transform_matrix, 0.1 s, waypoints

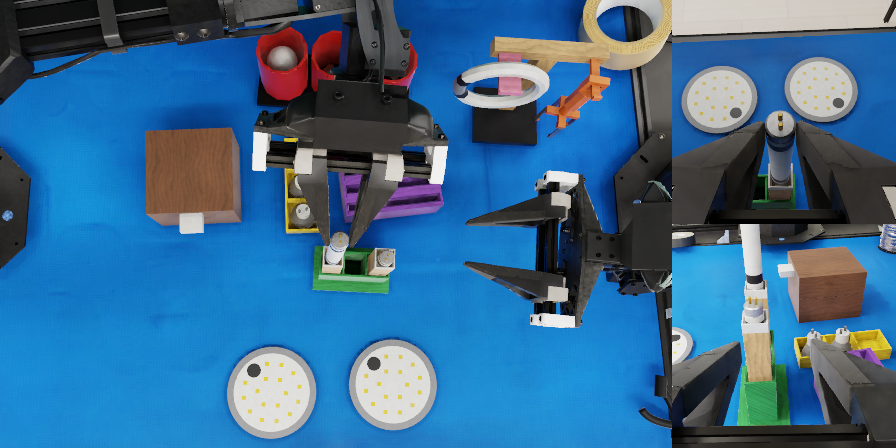R -61 -146 166, 11 99 -8, 99 -11 0, 37. L -64 -4 248, -82 7 -57, 7 100 2, 15. Camera -145 21 757, 17 -4 -98, -1 -100 4
right matrix: 0.012 0.994 0.106 -0.061 0.080 -0.107 0.991 -0.146 0.997 -0.003 -0.081 0.166; gripper: 0.037
left matrix: -0.567 0.073 -0.821 -0.064 0.028 0.997 0.070 -0.004 0.823 0.017 -0.567 0.248; gripper: 0.015

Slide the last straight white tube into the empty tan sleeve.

right matrix: 0.015 0.994 0.105 -0.061 0.090 -0.106 0.990 -0.146 0.996 -0.005 -0.091 0.166; gripper: 0.038
left matrix: -0.572 0.073 -0.817 -0.064 0.043 0.997 0.060 0.002 0.819 -0.001 -0.574 0.219; gripper: 0.000
